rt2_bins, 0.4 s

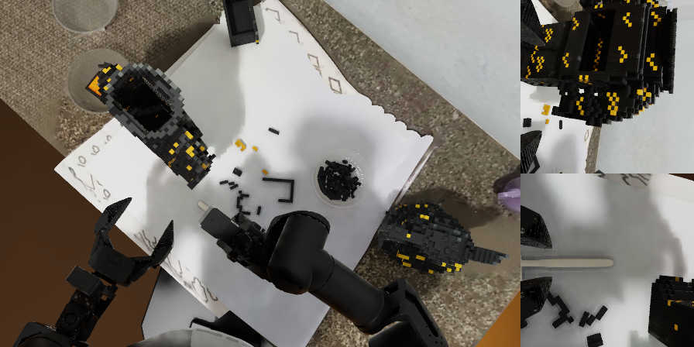R 264 70 49, 13 38 -91, 94 -33 0, 33. L 262 218 211, 94 -17 -28, -17 -98 2, 92. Camera 292 0 1112, 11 4 -99, 31 -95 0

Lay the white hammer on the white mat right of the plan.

0 128 131 123 130 129 128 161 128 128 128 128 128 128 0
